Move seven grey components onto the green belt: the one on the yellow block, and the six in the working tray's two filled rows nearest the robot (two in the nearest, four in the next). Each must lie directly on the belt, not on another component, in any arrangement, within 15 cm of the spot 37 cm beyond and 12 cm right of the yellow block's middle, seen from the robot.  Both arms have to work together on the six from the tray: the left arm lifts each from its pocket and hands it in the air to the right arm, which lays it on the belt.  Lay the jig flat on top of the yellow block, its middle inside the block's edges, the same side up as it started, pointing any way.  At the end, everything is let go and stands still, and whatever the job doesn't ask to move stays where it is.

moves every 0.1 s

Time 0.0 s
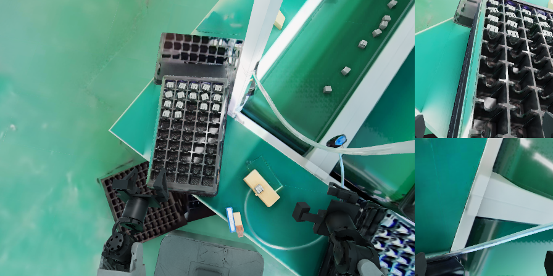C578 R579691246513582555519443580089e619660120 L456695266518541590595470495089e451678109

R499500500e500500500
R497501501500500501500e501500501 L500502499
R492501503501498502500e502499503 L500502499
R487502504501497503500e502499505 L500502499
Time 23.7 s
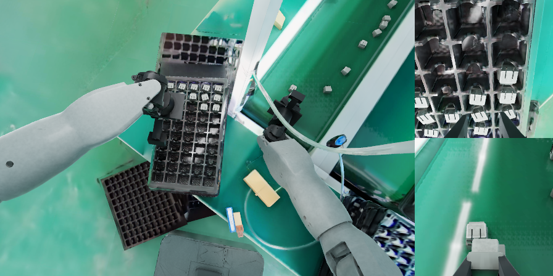C578 R576730336548536580585502448017e579660200 L470688307505599513401502517024e381617236

R540500514509504492500 L477526511508505502500
R527502511506502496500 L487526504503502501500
R521506509503502497500 L494525499
R507505505 L500518497e503498503
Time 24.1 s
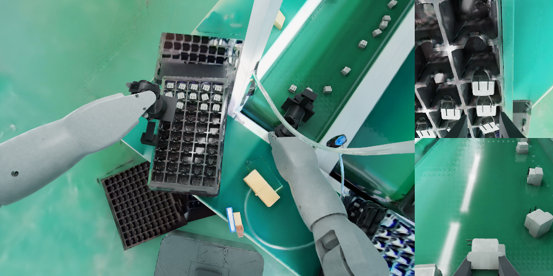C578 R588732339553527580583499445017e573659204 L464697309503598518402500520024e379619234

R496502503 L500513498e502495504
R495499502 L502504500
R498499501 L504496505
L503496504
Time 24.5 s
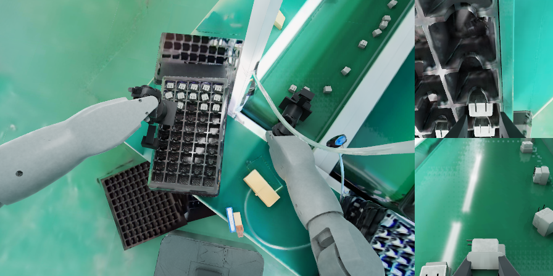C578 R586732340552527581584500446017e570659205 L464700308503598517402499520024e380618234

L502498502
hold
hold
R500505500498500502500 L502507502500499500500
R500510500495500504500 L503514502500498500500
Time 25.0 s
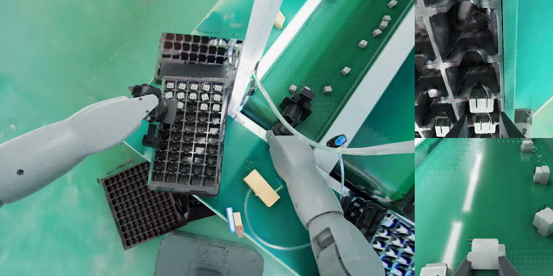C578 R586732340552529580584501445017e570659205 L465700309503598518402500519024e380619235

R500513499494500504500 L503518501
R500511499494500503500 L502519497
R497508501496500503500 L500516497
R497505501497500503500 L499512496
